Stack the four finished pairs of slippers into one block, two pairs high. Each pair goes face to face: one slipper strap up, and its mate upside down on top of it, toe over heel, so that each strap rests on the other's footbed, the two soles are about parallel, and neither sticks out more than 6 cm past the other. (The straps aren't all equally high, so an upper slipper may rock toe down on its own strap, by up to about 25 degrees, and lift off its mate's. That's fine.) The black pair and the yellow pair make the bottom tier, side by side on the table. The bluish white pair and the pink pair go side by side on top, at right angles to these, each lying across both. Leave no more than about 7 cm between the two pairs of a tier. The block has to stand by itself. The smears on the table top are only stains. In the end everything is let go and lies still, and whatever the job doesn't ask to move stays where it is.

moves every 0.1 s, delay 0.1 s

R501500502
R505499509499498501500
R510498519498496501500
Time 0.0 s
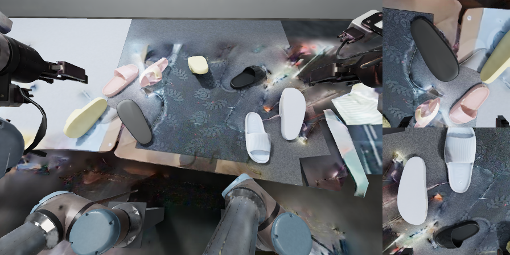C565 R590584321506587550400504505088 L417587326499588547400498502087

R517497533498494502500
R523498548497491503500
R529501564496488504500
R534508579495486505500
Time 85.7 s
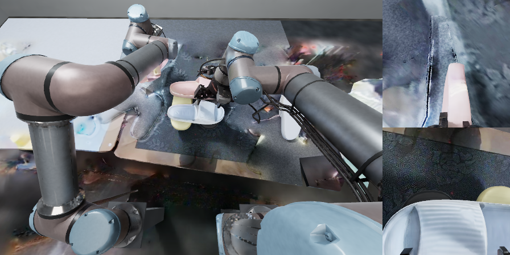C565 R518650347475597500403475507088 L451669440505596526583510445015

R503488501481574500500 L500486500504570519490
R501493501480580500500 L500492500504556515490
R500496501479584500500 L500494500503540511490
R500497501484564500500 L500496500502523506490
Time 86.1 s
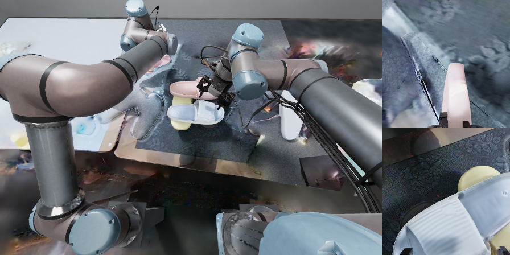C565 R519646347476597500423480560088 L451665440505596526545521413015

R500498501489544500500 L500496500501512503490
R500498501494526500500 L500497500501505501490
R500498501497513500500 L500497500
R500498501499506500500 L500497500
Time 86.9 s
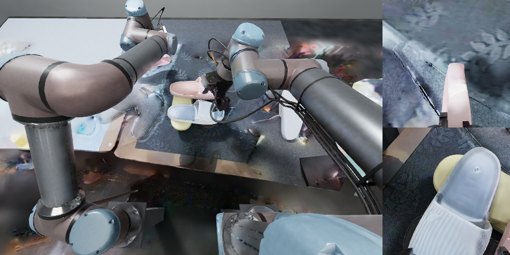C565 R519646347476597500459489591088 L451664440506596527531524408015

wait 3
R500498503499502501500
R500494511495507503500
R501486522490515506500
R503478536483525510500
R506468550477534513500
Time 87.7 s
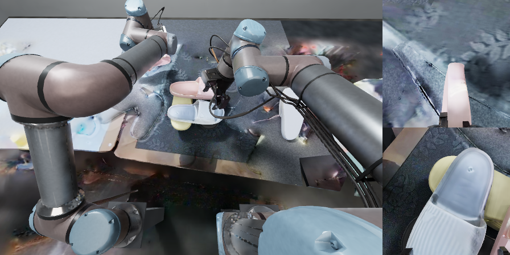C565 R519644350473596499465491593088 L451664440506596527531524408015

R511459562471543516500
R516452571465550518500
R522446577460555519500
R528443580457557519500
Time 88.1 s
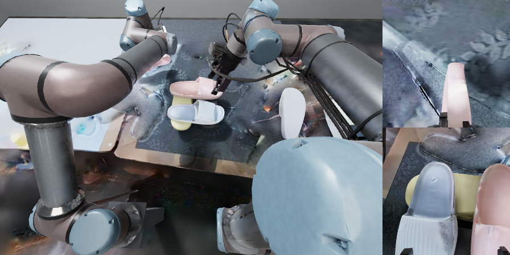C565 R521635363459591489497511599088 L451664440506596527531524408015

R533442580454557519500
R537443577454555518500
R539447571456551517500
R538453563460545516500
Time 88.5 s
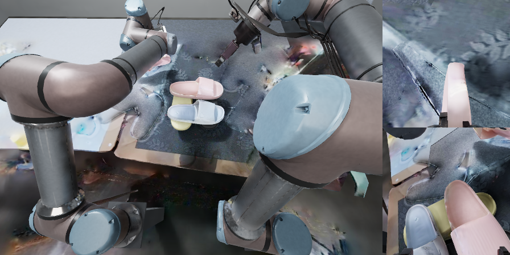C565 R528621382439577482537548580088 L451664440506596527531524408015

R534462552466537513500
R527473538474528510500
R518483525483518507500
R511491514490510504500
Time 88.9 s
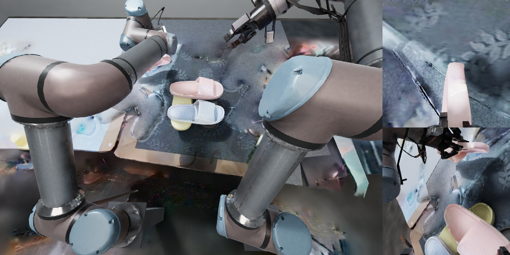C565 R537610396424563485552573545088 L451664440506596527531524408015

R506496507495505502500
R503499504497502501500
R502500502
hold
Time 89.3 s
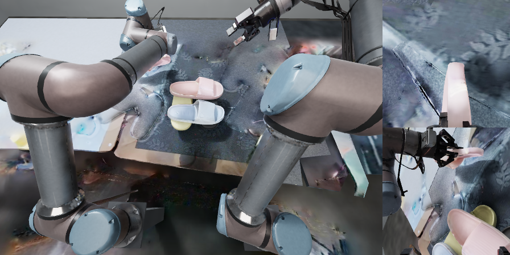C565 R538609398422561485552576540088 L451664440506596527531524408015

hold
hold
L503498500500502500490
L513493498500507499490
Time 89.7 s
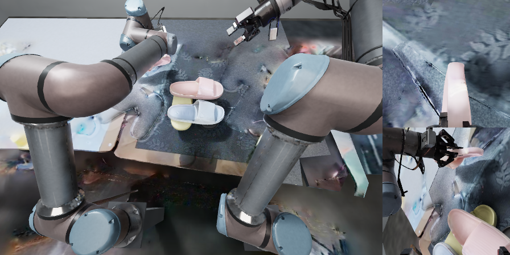C565 R538609398422561485552576539088 L451664440506596527531524408015

L529485494501514497490
L548475489503523494490
L566462483505532492490
L582452476508541490490
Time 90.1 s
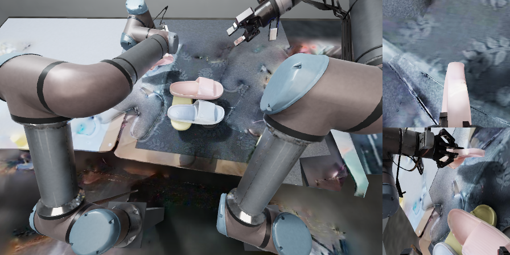C565 R538609398422561485552576539088 L457661439511596527522524406015

L594443469510547488490
L602435462513552487490
L606428455516555486490
L582443463513543489490
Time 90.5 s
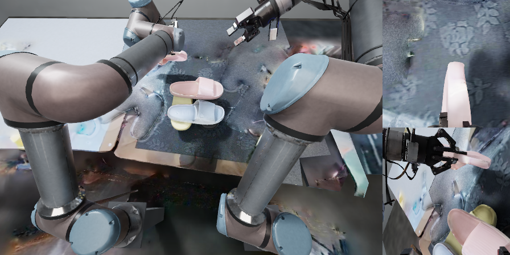C565 R538609398422561485552576539088 L478649432529592526489531405015

L580441458515543488490
L578439454516543488490
L579435449518544487490
L577433446519544486490
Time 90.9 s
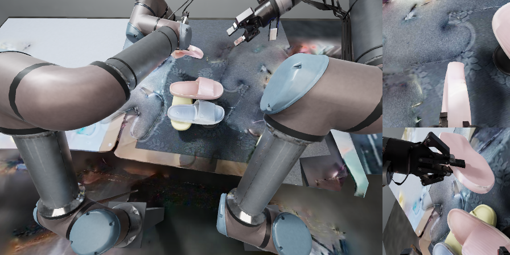C565 R538609398422561485552576539088 L501632421550584522456546423015

L568437448519540487490
L556446454517534488490
L541460465513525491490
L526474476508516494490
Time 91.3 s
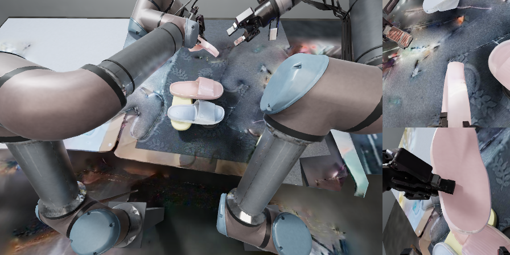C565 R538609398422561485552576539088 L515619410563576516442560445015

L515484486505509497490
L508492492502505498490
L504495496
L502498497
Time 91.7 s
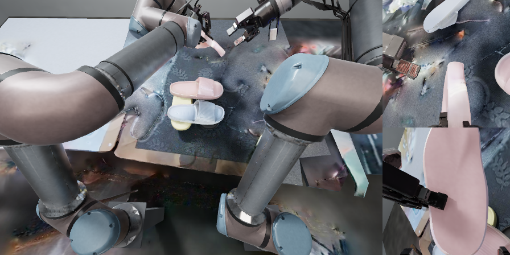C565 R538609398422561485552576539088 L520614406568573513439565454015

L501498498
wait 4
R495504499
R491508498501500501500
R487512498
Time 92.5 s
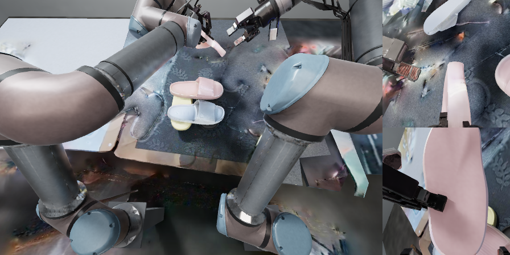C565 R538609398422561485552576539088 L521614406568572512439565455015

R483514497
R482516497501499501500
R482516497
R486512497
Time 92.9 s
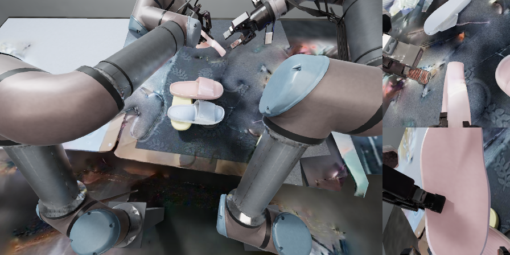C565 R535612397422560485551576540088 L521614406568572512439565455015

R487512498
R488511498501499501500
R488511498
R488511498
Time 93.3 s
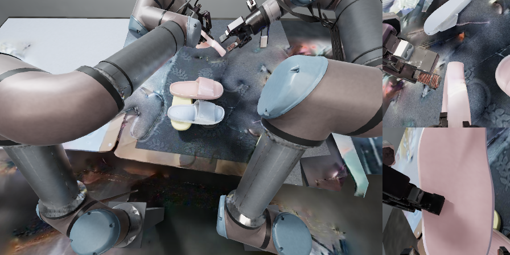C565 R532615397422560485551576540088 L521614406568572512439565455015

R488510498
R489509498
R490508498500500501500
R491507498
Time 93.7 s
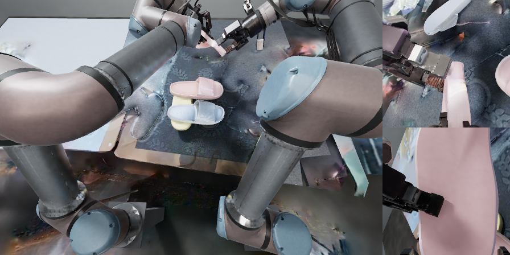C565 R529618396421560485550576541088 L521614405568572512439565455015

R492507499
R492506499501499501500
R493506499
R494505499
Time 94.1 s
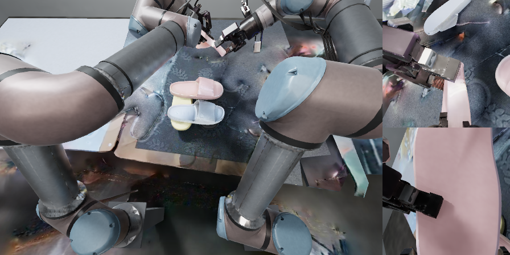C565 R527620396421559485549577541088 L521614405568572512439565455015

R494505499
R495504499
R495503500
R496502500
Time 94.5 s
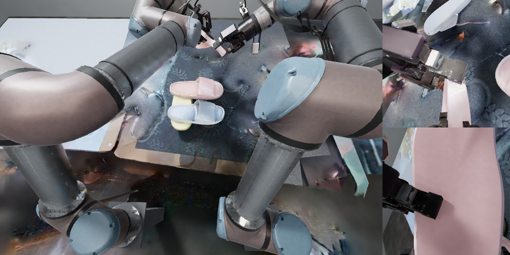C565 R526621395421559485549576542088 L521614405568572512439565455015

R496502501
R496502501
R496502501
R496502501
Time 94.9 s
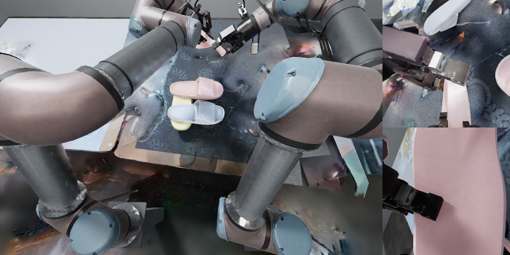C565 R525621396421559485549576542088 L521614406568572512439565455015

R496502502
R496502502
R495503502
R495503502
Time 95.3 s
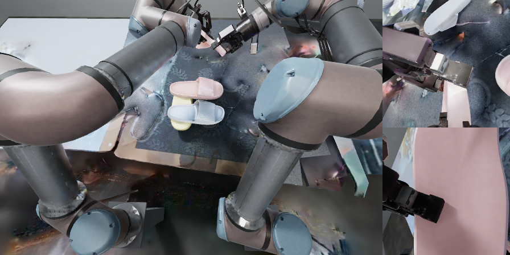C565 R524621396421559485549576542088 L521614406568572512439565455015

R496503502
R497503501
R498503501
R498503501499500500460
